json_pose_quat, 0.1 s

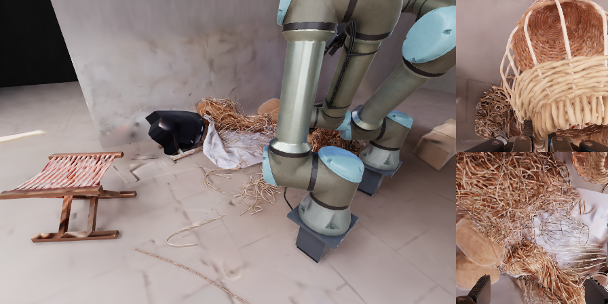R 375 -312 561, 48 1 -88, 0 100 1, 88. L 281 -113 248, 1 -64 -77, 100 1 0, 13. Camera -160 794 670, 65 -57 -50, -66 -75 0
{"right": {"position": [0.375, -0.312, 0.561], "rotation": [0.247, -0.001, 0.969, 0.007], "gripper": 0.088}, "left": {"position": [0.281, -0.113, 0.248], "rotation": [0.242, 0.662, 0.668, -0.238], "gripper": 0.013}}

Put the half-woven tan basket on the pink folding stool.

{"left": {"position": [0.281, -0.113, 0.266], "rotation": [0.243, 0.662, 0.668, -0.239], "gripper": 0.000}}
